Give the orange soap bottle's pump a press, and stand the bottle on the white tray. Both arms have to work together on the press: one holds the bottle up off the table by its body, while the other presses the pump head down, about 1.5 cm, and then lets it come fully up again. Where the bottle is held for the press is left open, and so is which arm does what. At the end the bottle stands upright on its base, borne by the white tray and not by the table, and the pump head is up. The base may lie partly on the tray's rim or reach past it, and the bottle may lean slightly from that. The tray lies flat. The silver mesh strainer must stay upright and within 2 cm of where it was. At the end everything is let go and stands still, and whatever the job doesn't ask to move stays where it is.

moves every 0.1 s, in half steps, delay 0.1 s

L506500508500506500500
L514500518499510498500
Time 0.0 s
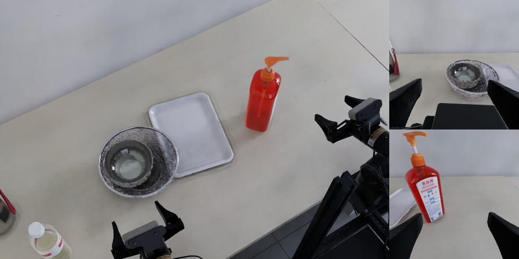C559 R582753421444528578582504557101 L461749347455524586589502546100

L533502540499524496500
L549502558497536495500
L540498546499528496500
L544498547502526494500
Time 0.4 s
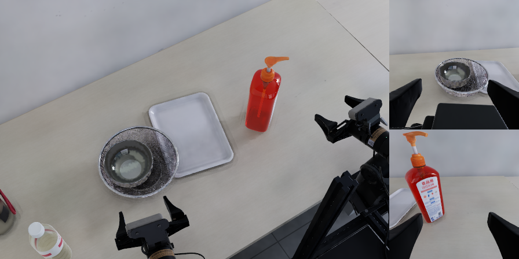C559 R582753421444528578582504557101 L466750353467527591594501534100

L550500552500528492500
L550500552500528492500
L554498555502526494500
L559496561502526494500
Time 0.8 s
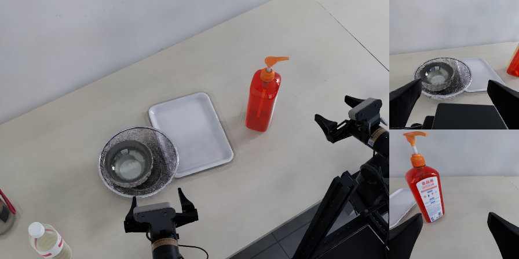C559 R582753421444528578582504557101 L475751361486530594599498516100

L563492566502526494500
L545488549503516497500
L543490548504512499500
L548494552502510499500
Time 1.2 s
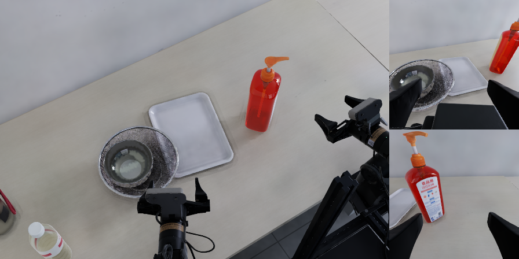C559 R582753421444528578582504557101 L485752369500531595600496501100

L559496561502512501500
L543492548504508501500
L545494549506508502500
L552498553504508501500
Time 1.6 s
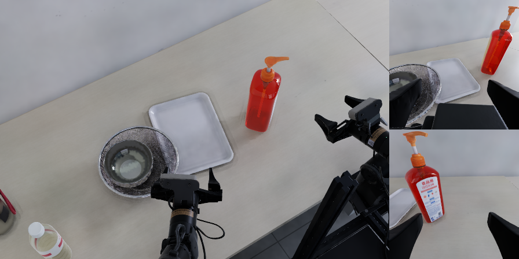C559 R582753421444528578582504557101 L493752377506531595600497494100

L563498560504508501500
L548496548504506499500
L548498548504504499500
L552500553504504499500
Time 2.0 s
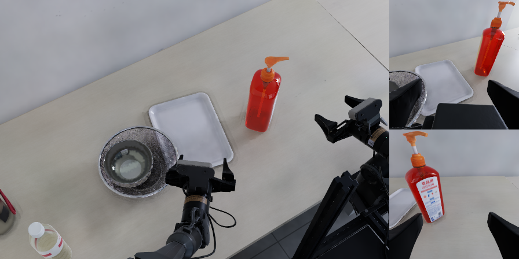C559 R582753421444528578582504557101 L502753385511532594599499489100

L565500560504506501500
L548498546
L548500546504504499500
L552502553504506499500
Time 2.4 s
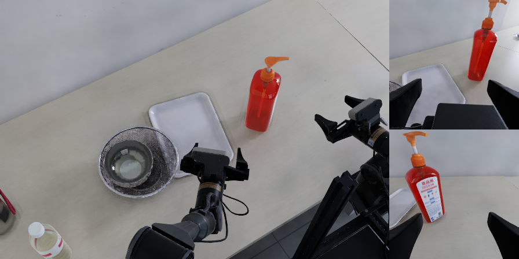C559 R582753421444528578582504557101 L511754393514531594599500485100

L562502562504508499500
L552500547504506499500
L554498545504508499500
L558500548504510499500
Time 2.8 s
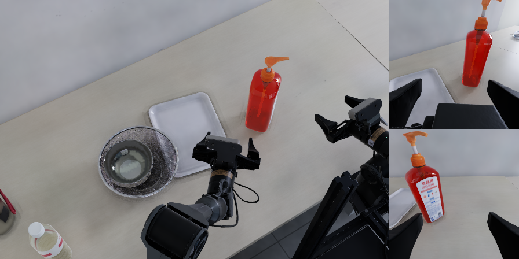C559 R582753421444528578582504557101 L518755401516530594598500483100

L559500551504512499500
L557502544502512499500
L549506535501510498500
L542508530500510500500
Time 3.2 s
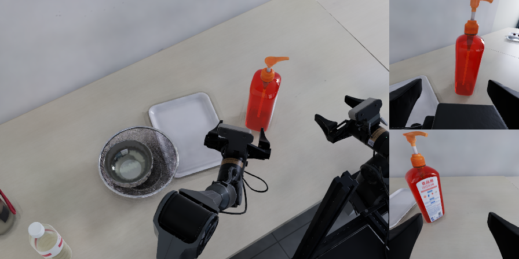C559 R582753421444528578582504557101 L527754409522528594597501477100

L535508524498508499500
L530506518498508499500
L525506515498506499500
L523506514
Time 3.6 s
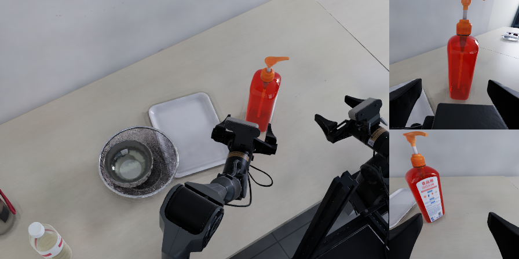C559 R582753421444528578582504557101 L531755412525528593597501474100

L521506514501504498500
L521504514
L520504511501506498500
L516502508
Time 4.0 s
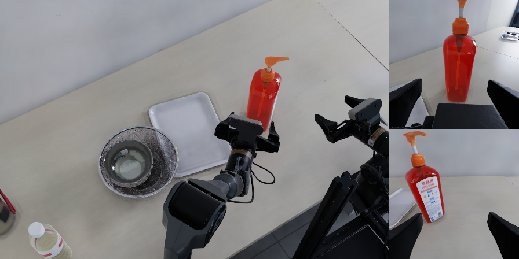C559 R582753421444528578582504557101 L533756415526528592596501472100

L511502505
L505504503
L503504503
L503504503
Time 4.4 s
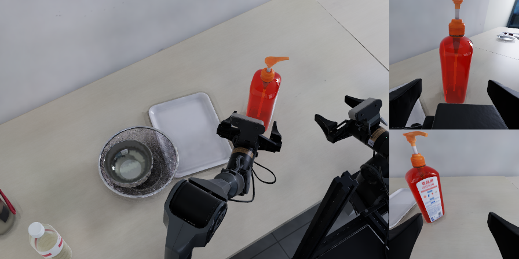C559 R582753421444528578582504557101 L534756415528528592596501471100

L503504503
L503502503
hold
hold
